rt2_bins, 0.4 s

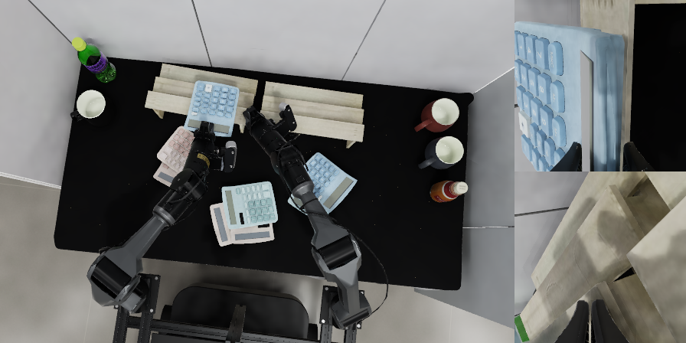R 514 10 131, 64 49 -59, -48 -35 -81, 0. L 451 109 178, 76 -7 -65, -65 8 -76, 17. Camera 192 -39 1394, 13 1 -99, 7 -100 0

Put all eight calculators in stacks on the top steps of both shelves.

0 128 128 128 128 128 128 255 129 128 119 126 127 128 255
